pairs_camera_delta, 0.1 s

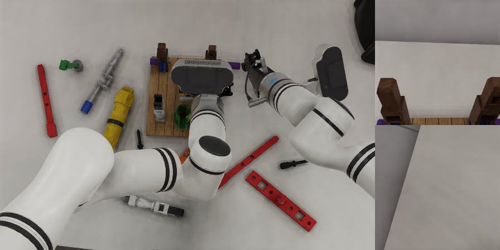R 118 -116 1041, -23 -37 90, 28 86 42, 0. L 42 -97 1038, 5 -48 88, 100 7 -2, 11. Camera 1018, 0 -28 -96

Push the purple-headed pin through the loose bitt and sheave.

R: position x=-8 y=+0 z=+0 rotation rx=+0.0 ry=-0.1 rz=+0.0 | L: position x=+0 y=+0 z=+0 rotation rx=+0.0 ry=+0.1 rz=+0.0 grip=-1
